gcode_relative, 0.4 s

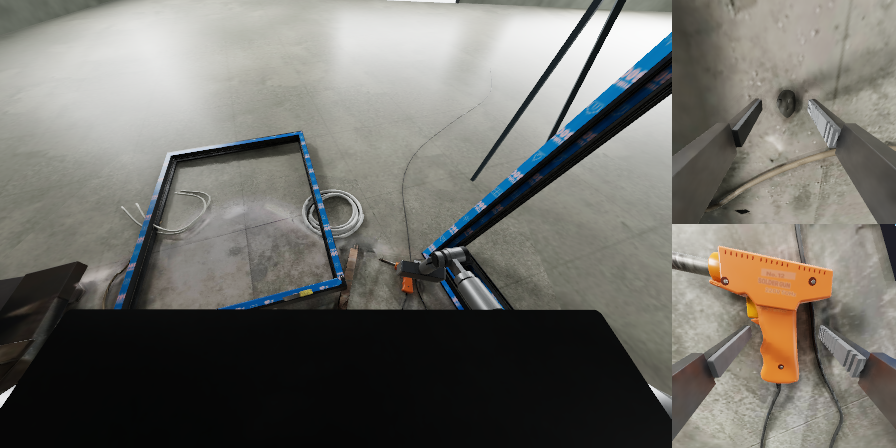R 480 -331 35, 17 -4 -99, -20 -98 1, 69. L 115 444 23, 1 -3 -100, -96 -28 0, 48. Base. Camera 144 0 946, 57 0 -82, 0 -100 0

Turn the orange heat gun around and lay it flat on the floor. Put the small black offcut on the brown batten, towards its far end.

T1 G91 G1 X-0.4 Y0.5 Z-6.3 A0.0 B0.0 C0.0 S70.1
T2 G91 G1 X0.5 Y0.1 Z-4.0 A0.1 B0.0 C-0.1 S48.4
